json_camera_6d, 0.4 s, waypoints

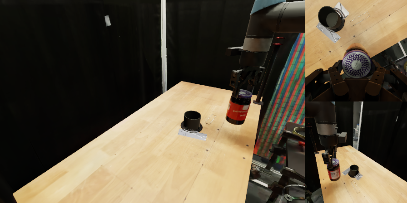R 344 -35 568, 2 89 46, 93 -19 32, 63. Camera 464, -3 -88 -47
{"arm": {"position": [0.344, -0.035, 0.568], "rotation": [-0.373, -0.423, 0.826, 0.928, -0.188, 0.323], "gripper": 0.063}}

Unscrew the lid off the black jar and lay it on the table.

{"arm": {"position": [0.215, -0.064, 0.635], "rotation": [-0.373, -0.419, 0.828, 0.925, -0.096, 0.368], "gripper": 0.023}}
